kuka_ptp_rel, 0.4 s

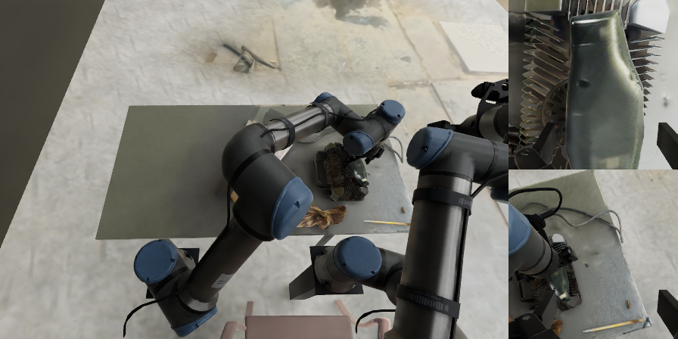R joints -108 -50 -114 -78 92 -3, 260 -498 421, 46 -12 -88, -27 -96 -1, 88. L joints -141 -133 -66 -71 90 -61, 372 -394 95, 0 0 -100, 16 -99 0, 88. Camera -147 30 993, 49 -3 -87, -2 -100 2

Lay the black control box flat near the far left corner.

L: PTP_REL {A1 -0.01, A2 -0.02, A3 -0.22, A4 0.19, A5 -0.05, A6 -0.03}
L: GRIP(28.2)
